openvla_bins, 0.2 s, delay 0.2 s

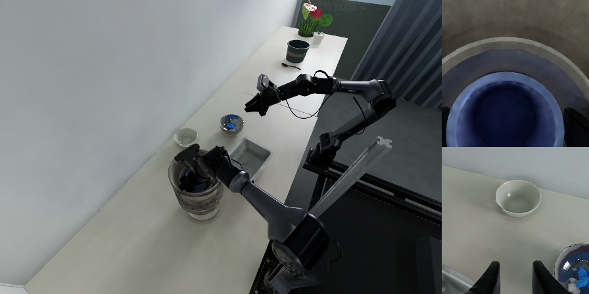R 117 -170 821, -80 25 55, 21 -75 63, 21. L -87 108 695, -29 32 90, 74 -52 42, 80. Camera 837, 0 -64 -77

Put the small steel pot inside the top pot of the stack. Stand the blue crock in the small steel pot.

128 128 128 128 128 128 199 131 118 111 133 125 131 205
